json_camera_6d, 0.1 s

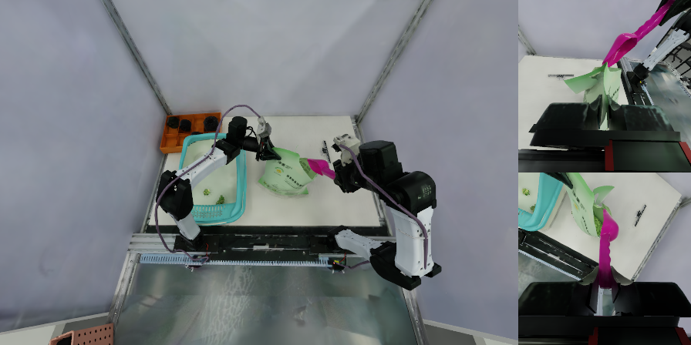R 260 18 658, -25 -20 95, 87 -48 13, 20. L 79 -68 826, 98 19 1, -14 78 -61, 10. Camera 970, -3 -49 -87
{"right": {"position": [0.260, 0.018, 0.658], "rotation": [-0.434, -0.853, -0.292, 0.866, -0.484, 0.126], "gripper": 0.020}, "left": {"position": [0.079, -0.068, 0.826], "rotation": [0.123, -0.599, -0.792, -0.139, 0.779, -0.611], "gripper": 0.010}}

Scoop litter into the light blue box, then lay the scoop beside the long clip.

{"right": {"position": [0.249, 0.007, 0.687], "rotation": [-0.516, -0.835, -0.190, 0.827, -0.543, 0.142], "gripper": 0.000}, "left": {"position": [0.085, -0.072, 0.830], "rotation": [0.128, -0.574, -0.809, -0.112, 0.802, -0.587], "gripper": 0.000}}
